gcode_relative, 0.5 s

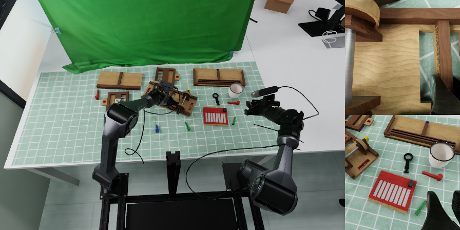R 262 -317 236, 72 19 -67, 25 -97 0, 21. L 431 39 18, 45 -22 -87, -43 -90 0, 12. Camera -170 45 951, 48 -3 -88, -5 -100 1

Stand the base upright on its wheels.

T1 G91 G1 X0.0 Y0.0 Z0.0 A0.0 B0.0 C0.0 S20.8
T2 G91 G1 X-0.1 Y5.4 Z44.7 A-2.9 B1.5 C3.4 S0.0
